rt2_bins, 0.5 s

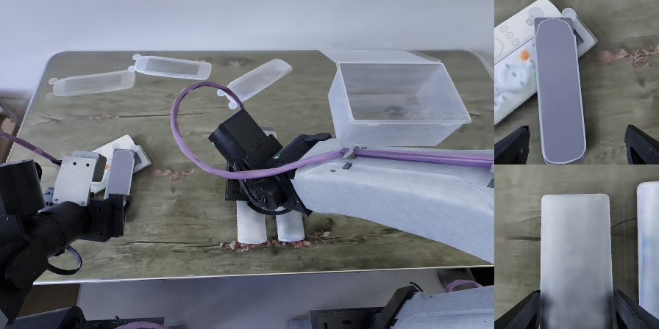R 265 -30 48, 40 11 -91, -2 -99 -13, 50. L 227 224 73, 63 -15 -76, -16 -99 6, 67. Camera 34 0 557, 47 -5 -88, -4 -100 3

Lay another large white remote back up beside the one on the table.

0 128 128 117 119 120 132 150 127 136 122 129 138 139 64
